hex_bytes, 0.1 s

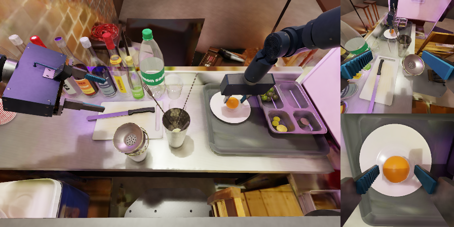R 263 555 418, 0 98 17, 100 0 1, 66. L -187 322 269, 80 59 15, 20 -2 -98, 92. Base. Head 0 57. Camera 618, -1 84 54, 100 1 0

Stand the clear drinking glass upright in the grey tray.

7FE7FF8068008008004B180080080080080080000E800800800800800
